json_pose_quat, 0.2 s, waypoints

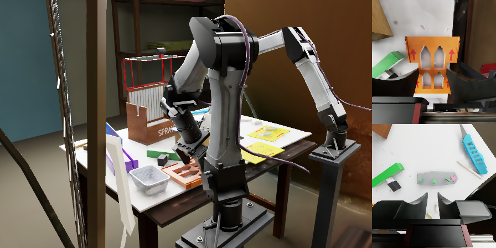R 494 -297 89, 40 35 -84, 64 -77 -2, 28. L 227 166 26, -5 -50 -87, -99 10 0, 76. Camera -345 777 427, 68 -67 -31, -71 -71 -1
{"right": {"position": [0.494, -0.297, 0.089], "rotation": [0.102, -0.904, -0.323, -0.260], "gripper": 0.028}, "left": {"position": [0.227, 0.166, 0.026], "rotation": [0.193, 0.648, -0.717, 0.171], "gripper": 0.076}}

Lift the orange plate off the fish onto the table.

{"right": {"position": [0.499, -0.298, 0.109], "rotation": [0.100, -0.896, -0.328, -0.283]}, "left": {"gripper": 0.060}}
